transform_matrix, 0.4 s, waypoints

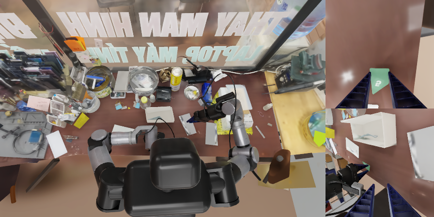R 320 -169 168, 0 71 -71, 0 -71 -71, 25. L 217 75 27, -1 0 -100, -99 17 1, 34. Camera 58 11 1262, 31 -2 -95, -6 -100 0
right matrix: 1.000 0.002 0.002 0.320 0.000 -0.708 0.706 -0.169 0.002 -0.706 -0.708 0.168; gripper: 0.025
left matrix: -0.167 -0.986 -0.007 0.217 -0.986 0.167 0.002 0.075 0.000 0.007 -1.000 0.027; gripper: 0.034

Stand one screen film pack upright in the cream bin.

right matrix: 1.000 0.008 0.009 0.320 -0.001 -0.716 0.698 -0.169 0.012 -0.698 -0.716 0.168; gripper: 0.024
left matrix: 0.104 -0.992 -0.077 0.233 -0.992 -0.097 -0.085 0.069 0.077 0.085 -0.993 0.063; gripper: 0.000
